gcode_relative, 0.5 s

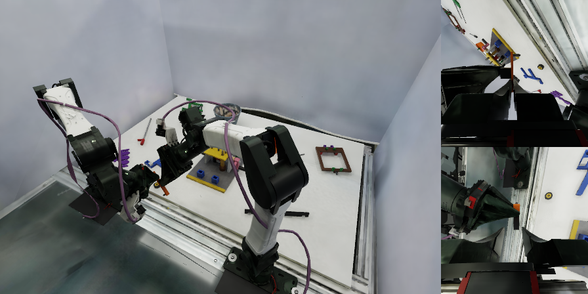R 66 48 160, -42 69 -60, 88 15 -45, 43. L 53 87 150, 58 -34 -74, -41 67 -62, 5. Camera -290 -340 692, 68 37 -63, 47 -88 -1

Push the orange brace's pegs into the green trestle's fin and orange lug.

T1 G91 G1 X-2.3 Y1.0 Z-2.3 A-0.4 B0.1 C0.4 S43.7
T2 G91 G1 X-0.3 Y-0.1 Z-0.2 A0.0 B0.1 C-0.1 S0.0
